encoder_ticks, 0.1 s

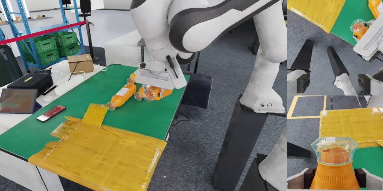R joints -7 27 34 -122 5 155 -18, 535 46 209, 4 33 -94, 99 -15 -1, 62. L joints -1 -10 6 -131 -25 99 35, 413 203 391, -30 -46 -84, 45 -84 30, 78. Camera 350 775 639, 26 -82 -51, -95 -30 0
1973,2357,2431,660,2103,3809,1845,62,2035,1932,2118,553,1766,3172,2444,78

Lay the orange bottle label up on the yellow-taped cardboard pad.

1794,2306,2597,587,2264,3823,1668,21,2037,2013,2133,629,1688,3102,2398,78
